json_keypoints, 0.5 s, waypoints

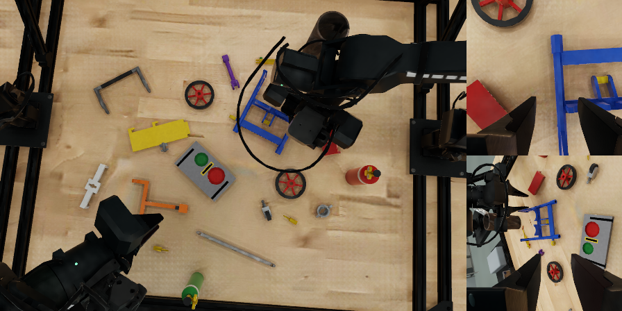R 196 -95 257, -48 60 -64, 56 -35 -75, 23. L -10 147 84, 20 -15 -97, -47 -88 4, 31. Camera 148 21 756, -12 -1 -99, -7 100 0
{"right": {"points": [253.0, -167.2, 334.5, 183.8, -87.9, 273.1, 207.9, -102.9, 241.3]}, "left": {"points": [-34.0, 164.7, 200.3, -21.9, 124.7, 85.0, 2.1, 169.6, 83.2]}}

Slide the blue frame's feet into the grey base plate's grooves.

{"right": {"points": [253.1, -166.7, 333.8, 184.0, -87.5, 272.2, 207.8, -102.1, 241.0]}, "left": {"points": [-26.7, 145.9, 185.1, -19.3, 117.4, 66.1, 0.8, 163.5, 66.9]}}
